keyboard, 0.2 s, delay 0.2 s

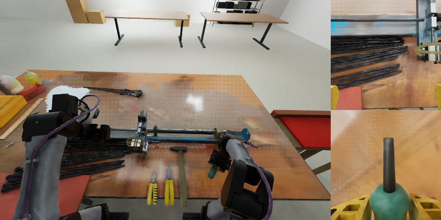R 297 730 285, -3 100 -3, 79 1 -61, 32. L -288 480 322, 2 87 49, 100 -2 -2, 93. Camera 799, 2 72 70, 100 -3 0

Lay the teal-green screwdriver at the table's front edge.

R> a24 f1 s5 q2 x6
